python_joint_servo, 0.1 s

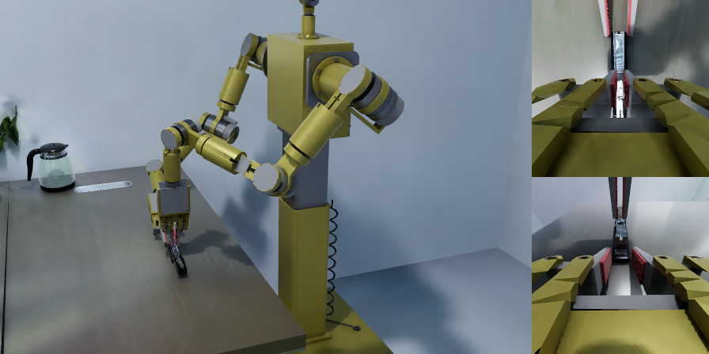R joints -66 91 -134 42 -79 48 -108, 477 34 17, 6 91 -40, 100 -6 0, 28. L joints -128 -97 143 -76 -34 95 37, 480 117 56, -2 -19 -98, -100 7 1, 8. Torso joints 233. Base. Camera 815 1781 872, -33 -88 -34, -94 35 0
right.servo_j([-1.160, 1.582, -2.341, 0.737, -1.380, 0.836, -1.887])
right.gripper.move(0.028)
left.servo_j([-2.236, -1.685, 2.501, -1.327, -0.598, 1.664, 0.651])
left.gripper.move(0.008)
torso.move(0.233)
base.move(0.000, 0.000, 0.000)

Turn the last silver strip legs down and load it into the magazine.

right.gripper.move(0.017)
left.servo_j([-2.237, -1.686, 2.501, -1.322, -0.598, 1.664, 0.651])
left.gripper.move(0.009)
